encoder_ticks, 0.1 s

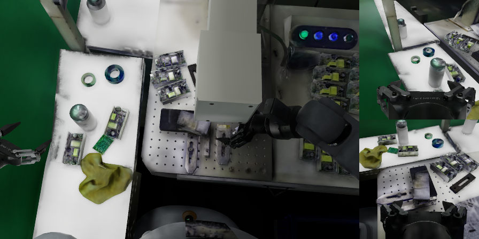R joints -26 31 -32 118 38 -41 -31, 373 -52 107, 17 63 -75, 96 -27 0, 88. L joints 110 -68 -90 -115 -13 29 69, 303 454 144, 74 -32 -59, -40 -92 0, 102. Camera 95 44 973, 31 3 -95, 8 -100 0
1747,2397,1679,3391,2478,1578,1698,88,3303,1278,1023,741,1905,2379,2834,102

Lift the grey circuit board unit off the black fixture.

1835,2428,1592,3366,2492,1579,1701,87,3303,1278,1023,741,1905,2379,2834,102
